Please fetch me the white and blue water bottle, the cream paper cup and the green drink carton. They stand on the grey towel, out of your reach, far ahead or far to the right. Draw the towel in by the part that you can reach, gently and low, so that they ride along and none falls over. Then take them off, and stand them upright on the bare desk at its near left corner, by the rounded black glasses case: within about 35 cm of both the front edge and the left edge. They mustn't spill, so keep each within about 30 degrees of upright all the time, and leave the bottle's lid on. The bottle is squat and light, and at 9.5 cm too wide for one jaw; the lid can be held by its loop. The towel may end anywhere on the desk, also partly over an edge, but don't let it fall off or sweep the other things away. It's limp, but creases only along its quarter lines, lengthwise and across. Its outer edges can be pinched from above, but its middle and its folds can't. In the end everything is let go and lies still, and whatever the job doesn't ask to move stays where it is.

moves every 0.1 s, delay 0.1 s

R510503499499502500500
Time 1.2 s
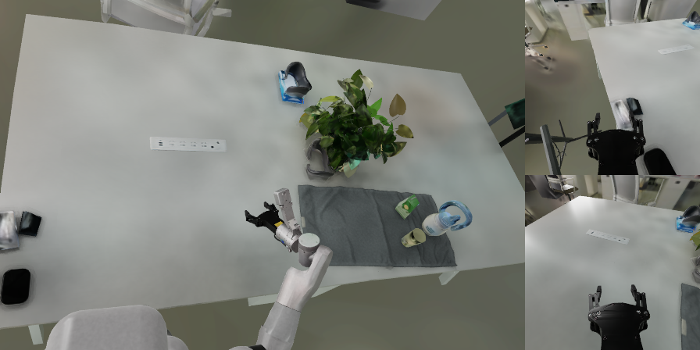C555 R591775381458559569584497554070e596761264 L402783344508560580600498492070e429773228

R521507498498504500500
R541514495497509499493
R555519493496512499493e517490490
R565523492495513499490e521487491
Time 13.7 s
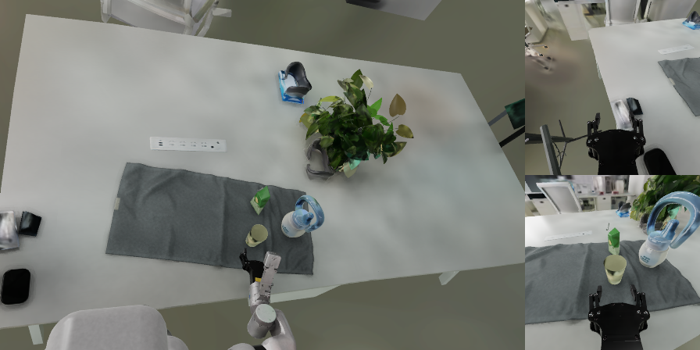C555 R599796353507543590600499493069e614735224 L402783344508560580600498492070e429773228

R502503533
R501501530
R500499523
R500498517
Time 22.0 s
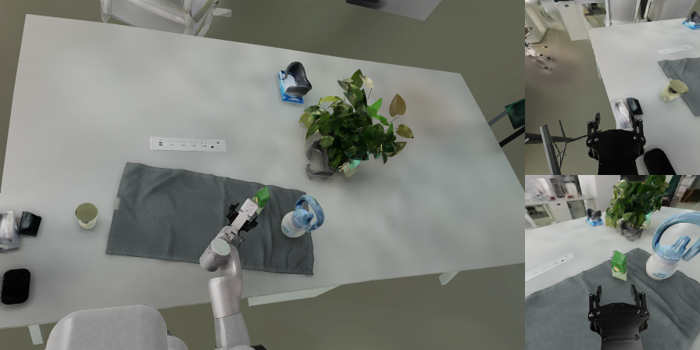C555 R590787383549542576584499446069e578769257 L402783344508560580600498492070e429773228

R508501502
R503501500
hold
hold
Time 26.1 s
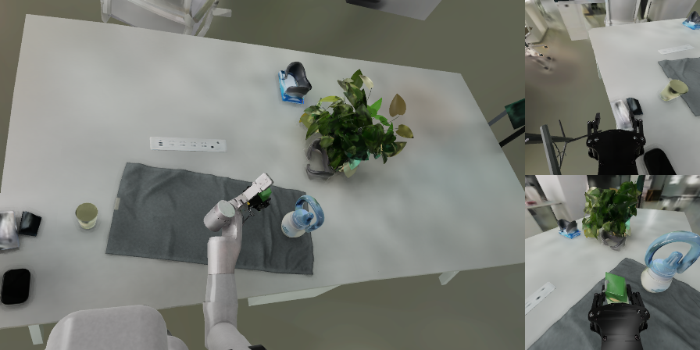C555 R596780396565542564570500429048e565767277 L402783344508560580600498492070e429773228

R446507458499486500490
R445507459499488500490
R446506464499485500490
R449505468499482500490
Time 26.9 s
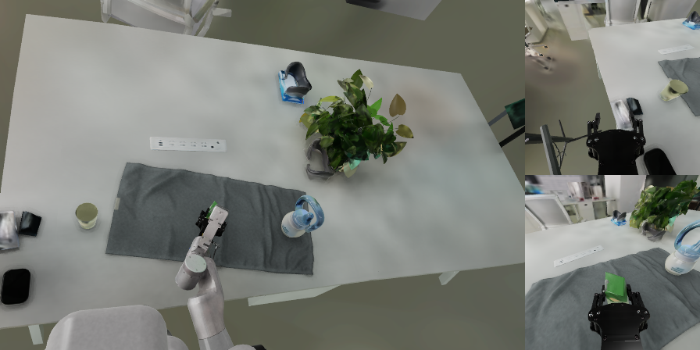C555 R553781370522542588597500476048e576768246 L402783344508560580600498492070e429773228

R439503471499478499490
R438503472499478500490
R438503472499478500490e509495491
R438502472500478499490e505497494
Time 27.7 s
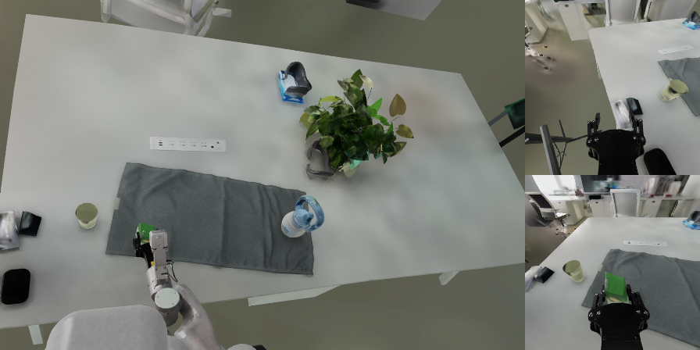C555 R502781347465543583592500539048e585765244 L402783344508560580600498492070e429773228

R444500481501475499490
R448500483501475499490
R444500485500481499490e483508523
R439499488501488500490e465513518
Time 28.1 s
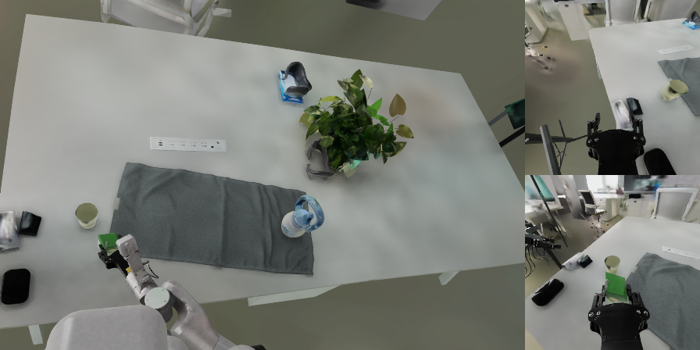C555 R479782339440543567574498567048e584767254 L402783344508560580600498492070e429773228

R432499491500486502490
R433500497500481501490
R450506504501486500490
R464512506501491500490e479501523
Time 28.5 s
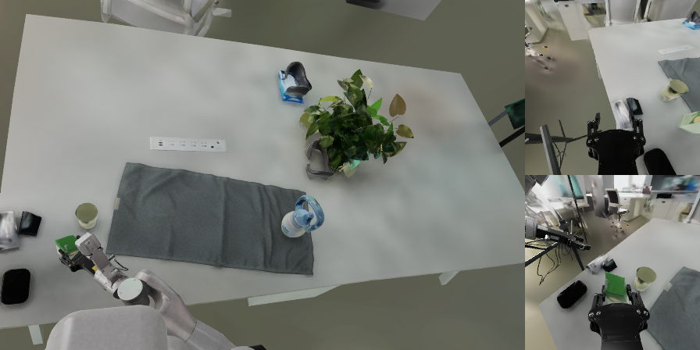C555 R454783335426542553558500581048e573769264 L402783344508560580600498492070e429773228

R481522502500496499490
R494526501
R499523499
R500518498
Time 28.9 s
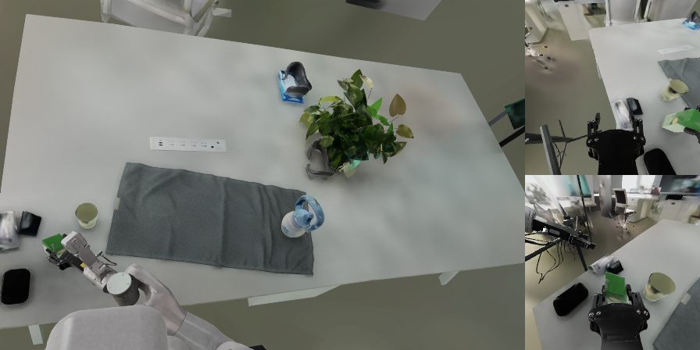C555 R449791336425542551556499583048e569770268 L402783344508560580600498492070e429773228

R500509498500500500522
R500505498499499500522
R501504498499499500516
R502503500
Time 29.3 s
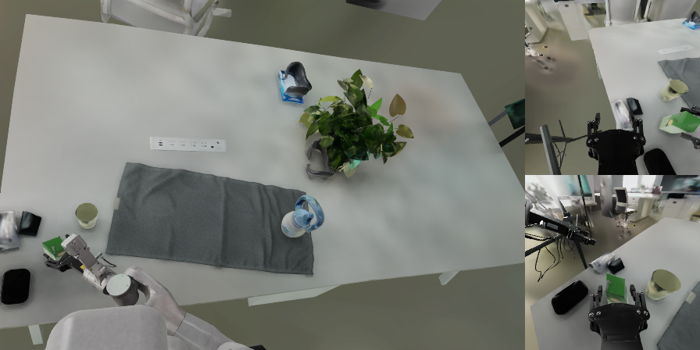C555 R449792336424542550555500584069e570770267 L402783344508560580600498492070e429773228

R501503500
R500502500
R500502500
hold
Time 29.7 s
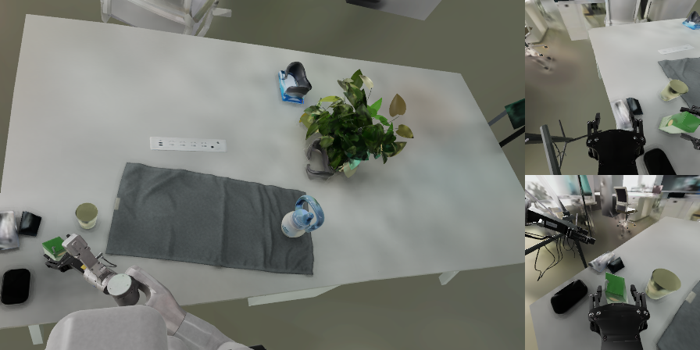C555 R450793336424542550555500584069e571769267 L402783344508560580600498492070e429773228

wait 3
R510496493
R519492486
R532491482
R540490480
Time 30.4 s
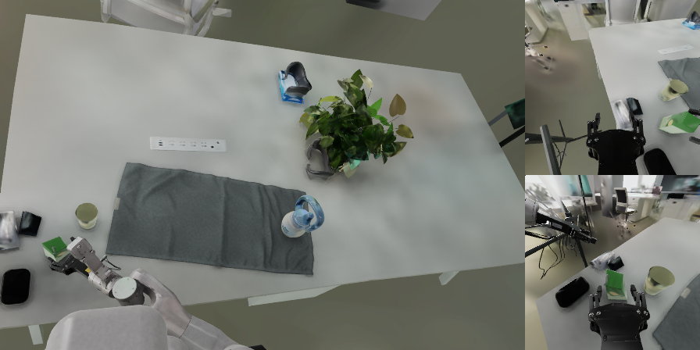C555 R456790332424542550555500584069e577768264 L402783344508560580600498492070e429773228

R548491488500502499500
R551492495500503499500
R560491504500504499500
R567491509500505499500e546474476
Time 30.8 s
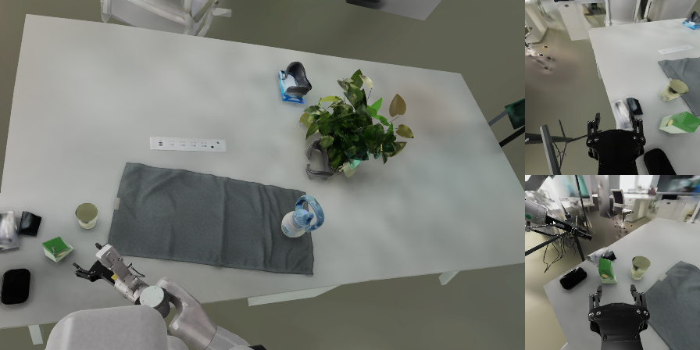C555 R476785331426542553558500582069e594762257 L402783344508560580600498492070e429773228

R572491511500505499500e546469474
R572492509499505499500
R571492510500504498500
R571492510500504498500
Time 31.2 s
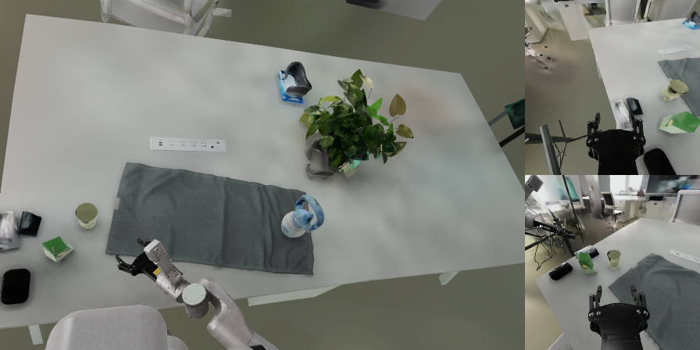C555 R504779337429540558563501577069e611748249 L402783344508560580600498492070e429773228

R571493509499504497500
R570494508499504497500e526452476
R569495507499504497500e516459472
R571496508498505498500
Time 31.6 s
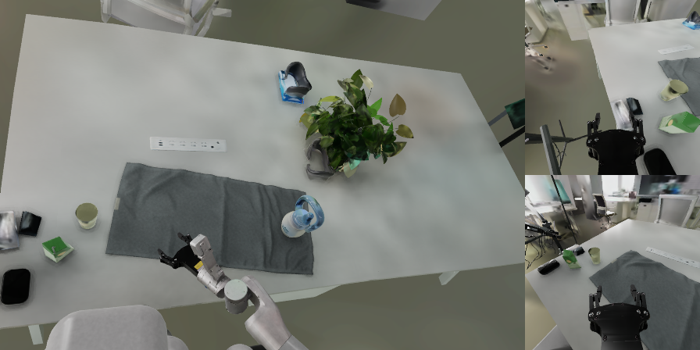C555 R531773343433540562568500573069e623731242 L402783344508560580600498492070e429773228

R571496508499505498500
R572495509499505498500
R572495510498506499500
R573493512499506499500e493500483
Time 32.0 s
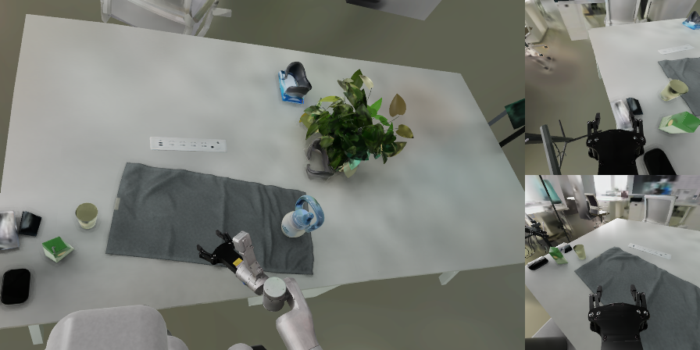C555 R559770348437542565572500569069e624723233 L402783344508560580600498492070e429773228

R572491512500506499500e494504489
R573489514500506499500
R571489514500506499500
R571489514500506499500
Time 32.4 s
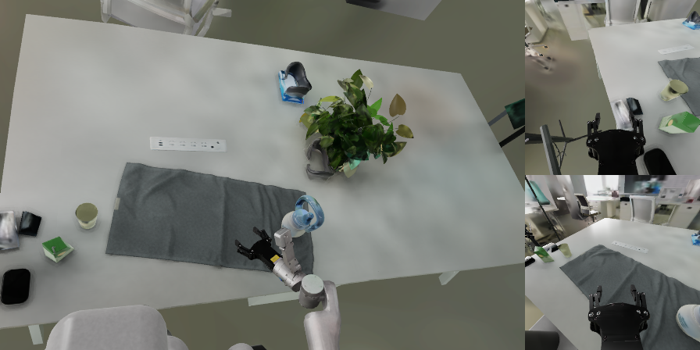C555 R587765354442542570577500564069e623722230 L402783344508560580600498492070e429773228

R570489513500505500500
R570488514500505499500e506503517
R570487515500505499500e507503522
R570484516501505500500
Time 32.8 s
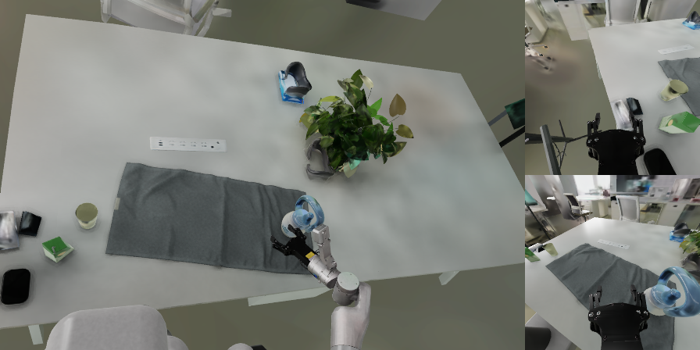C555 R615761359446543573581500559069e626721237 L402783344508560580600498492070e429773228

R569485516501505499500
R569486516501505499500
R557489513500504499500
R547491511500504499500
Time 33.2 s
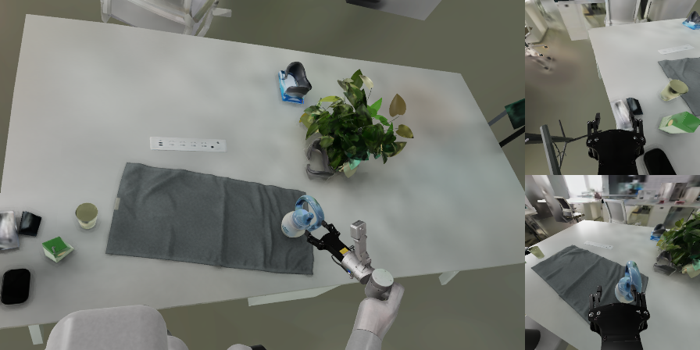C555 R641756365451542576584500554069e629718248 L402783344508560580600498492070e429773228

R529493508
R516496505
R505498503
R502499501
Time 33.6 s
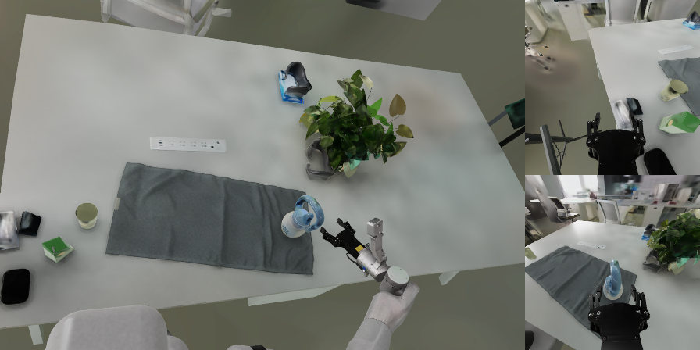C555 R650755367453542577585499552069e631715255 L402783344508560580600498492070e429773228

hold
hold
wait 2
R494503507503502502500
R488506513506504503500
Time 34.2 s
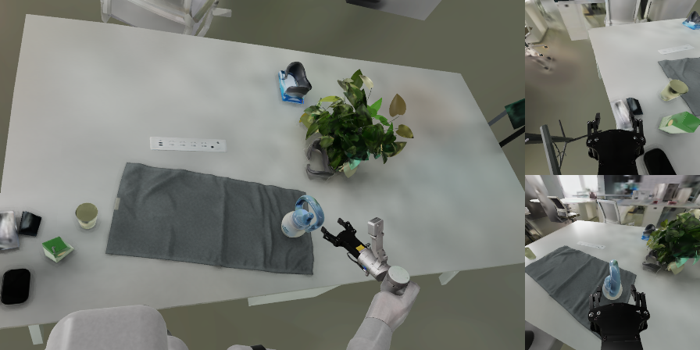C555 R649755368454540579586499551069e630716255 L402783344508560580600498492070e429773228

R482510516508504504500
R480510520509504505500
R482508521505502504500
R484504522
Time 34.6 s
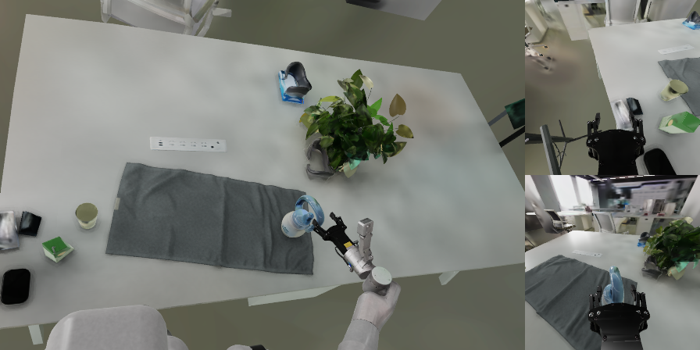C555 R642759375456530585589500546069e629720255 L402783344508560580600498492070e429773228

R488500521
R491499518
R494498514
R496498511
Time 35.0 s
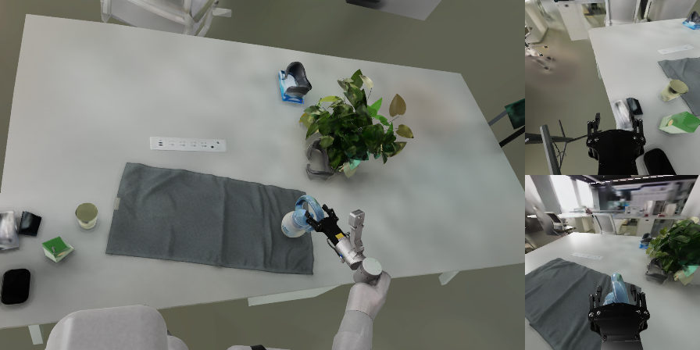C555 R638760382456530585588500547069e629721259 L402783344508560580600498492070e429773228

R498499506500501500460
R500499502500501500460
R499500500500500500460
R500502500500500500462
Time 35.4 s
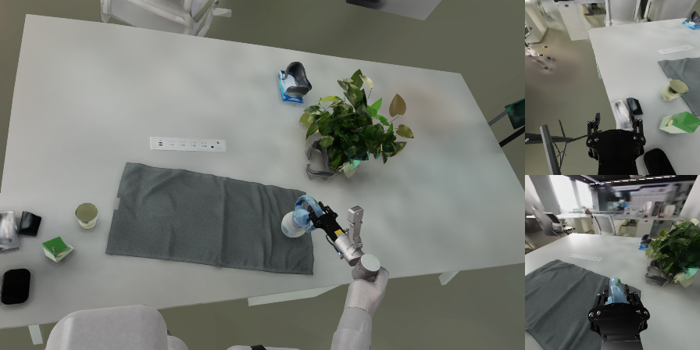C555 R638759384456529585589499546032e629721260 L402783344508560580600498492070e429773228

R500502500500500500469
R500501499500500500469
R500501499500500500469
R499491499
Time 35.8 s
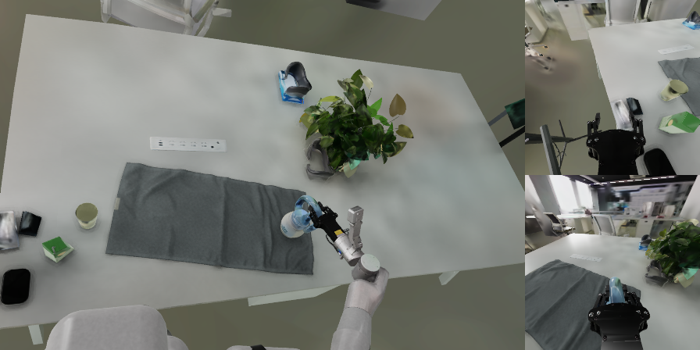C555 R638759384456529585589499546031e629721260 L402783344508560580600498492070e429773228

R499481500
R500474501
R500473501
R500484500
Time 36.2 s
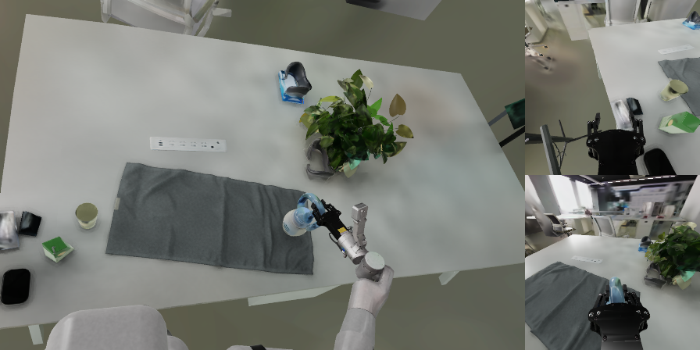C555 R638751383457529585589500546031e629719258 L402783344508560580600498492070e429773228

R499494500
hold
R500497501
R500497501
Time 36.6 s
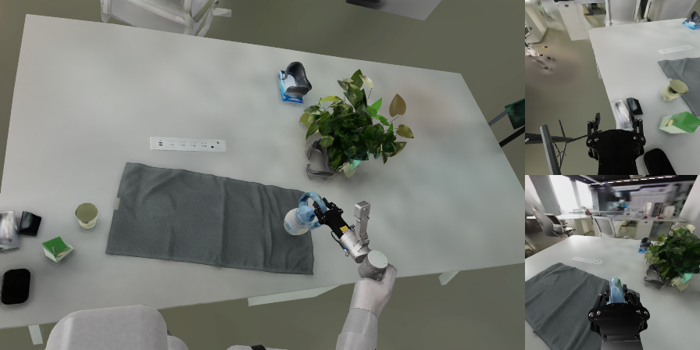C555 R638750383456529585589499546031e630718258 L402783344508560580600498492070e429773228

R500498501
R500498501
R500498501
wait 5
R494500498500498500490
R488500495500497500490
R470501488500493500490
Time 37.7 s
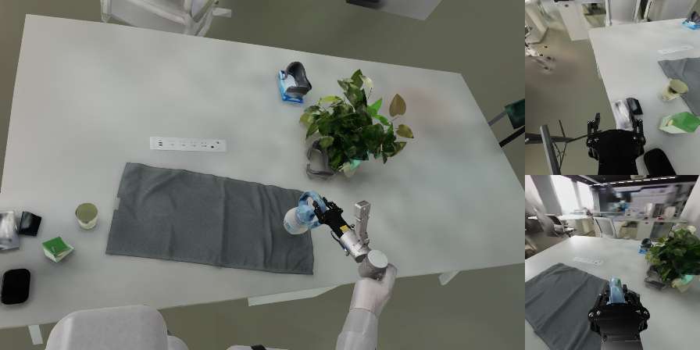C555 R636749383455529584588499548031e629719256 L402783344508560580600498492070e429773228

R457502482499491500490
R446503477499488500490
R441503474499487500490
R438504473499486501490
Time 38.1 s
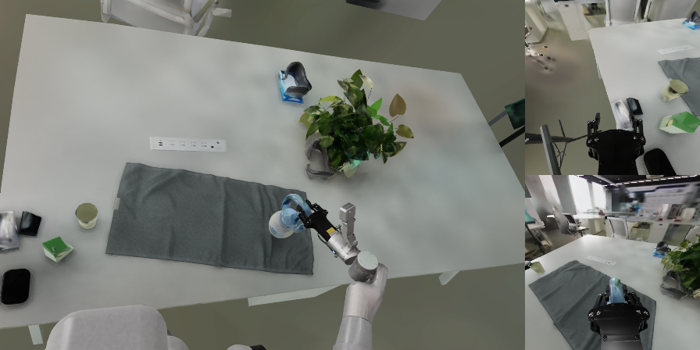C555 R616749375442529576579499561031e628722250 L402783344508560580600498492070e429773228

R438502474499486501490e492514483
R439502474499486500490e492514486
R439497476501487501490
R438498476501487500490
